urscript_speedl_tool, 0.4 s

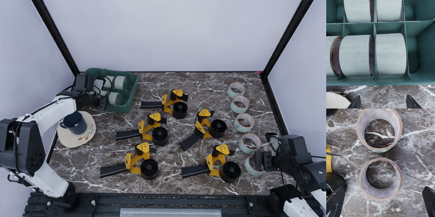R 392 744 276, -1 85 52, 100 0 2, 94. L -305 741 552, 10 83 55, 98 1 -20, 55. Camera 860, -2 82 57, 100 2 0

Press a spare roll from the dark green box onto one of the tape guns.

speedl(in_tool([0.000, 0.000, 0.000, 0.00, 0.00, 0.00]), a=5) # right
rq_move(0) # right
speedl(in_tool([0.021, 0.002, 0.040, 0.00, 0.01, -0.01]), a=5) # left
rq_move(103) # left
